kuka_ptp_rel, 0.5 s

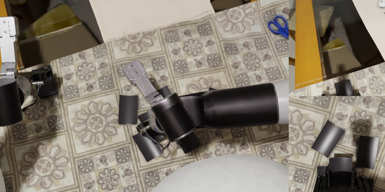R joints 70 30 -94 -107 137 23 -73, 359 -19 46, 25 9 -96, 29 -96 -1, 48. L joints -74 55 91 -94 -110 33 36, 541 250 99, 56 -8 -82, -14 -99 0, 69. Camera 110 61 1080, 30 -7 -95, -23 -97 0

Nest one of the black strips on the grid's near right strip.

R: PTP_REL {A1 2.21, A2 9.45, A3 -5.45, A4 -9.52, A5 -1.73, A6 -2.78, A7 2.39}
R: GRIP(35.7)
L: GRIP(68.8)
